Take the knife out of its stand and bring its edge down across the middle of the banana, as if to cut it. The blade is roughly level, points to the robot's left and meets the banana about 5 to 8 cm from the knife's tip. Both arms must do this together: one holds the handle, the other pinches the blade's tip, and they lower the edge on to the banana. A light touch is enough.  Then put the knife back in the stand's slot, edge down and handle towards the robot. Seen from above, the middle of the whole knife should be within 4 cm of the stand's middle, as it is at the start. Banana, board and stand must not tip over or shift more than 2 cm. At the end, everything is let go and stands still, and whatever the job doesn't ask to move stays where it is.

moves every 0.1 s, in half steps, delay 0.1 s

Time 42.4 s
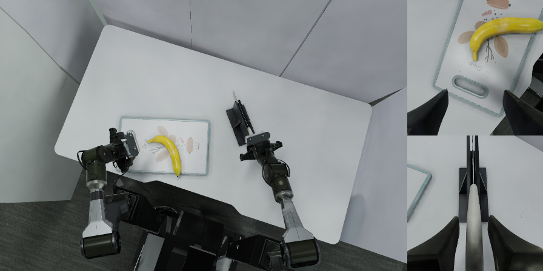C580 R548826303481580557594497535048 L435820296524593526529519406070

R512448458498500499523
R519432443498500499511
R519434443498500499505
R517444449
R511470465
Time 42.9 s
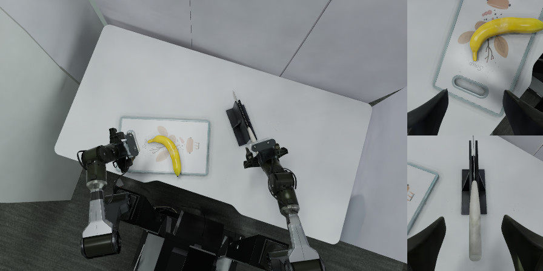C580 R550813295481579559594497535070 L435820296524593526529519406070

R508488481
R505500491
R505502494
R504502495
R504502495
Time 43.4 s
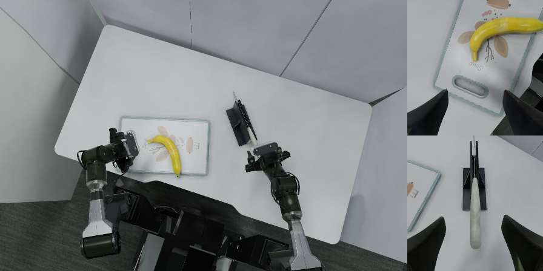C580 R551811293481579558594497535070 L435820296524593526529519406070

R504500495
hold
hold
hold
hold
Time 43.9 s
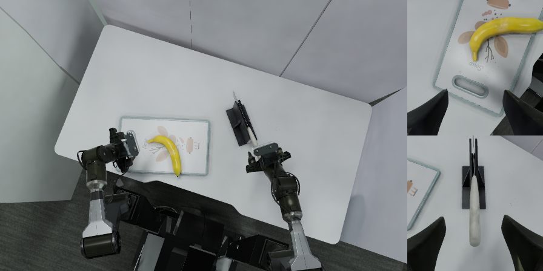C580 R551811292481580557594497535070 L435820296524593526529519406070

hold
hold
hold
hold
hold
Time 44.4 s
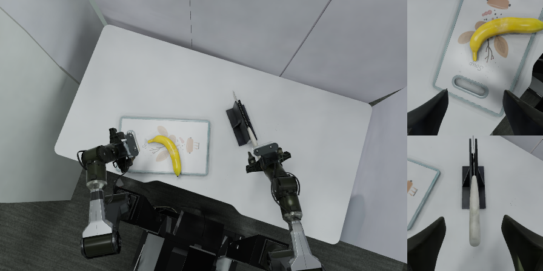C580 R551811292481580557594497535070 L435820296524593526529519406070

hold
hold
hold
hold
hold
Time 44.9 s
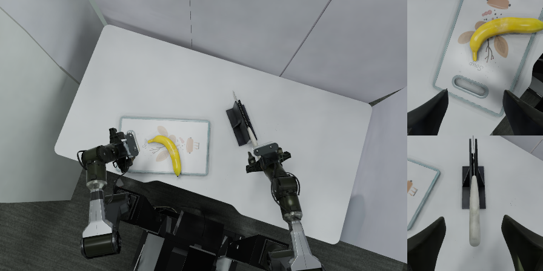C580 R551811292481580557594497535070 L435820296524593526529519406070

done
